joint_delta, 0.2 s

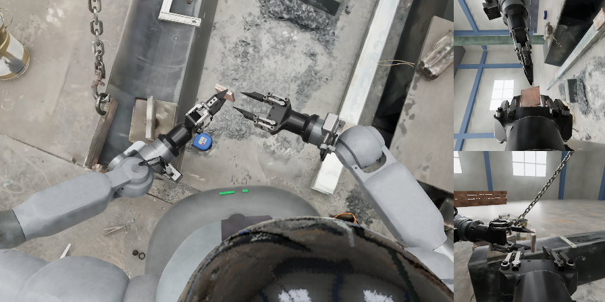R joints -70 48 14 117 26 -11 -32, 401 -17 407, 48 85 -22, 87 -49 1, 40. L joints 31 -27 53 -111 42 12 -31, 416 25 407, 65 -76 -1, -1 0 -100, 44. Camera 119 33 1240, 19 -1 -98, -5 -100 0

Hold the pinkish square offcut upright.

R515515485494492492507499 L500500500500500500500456
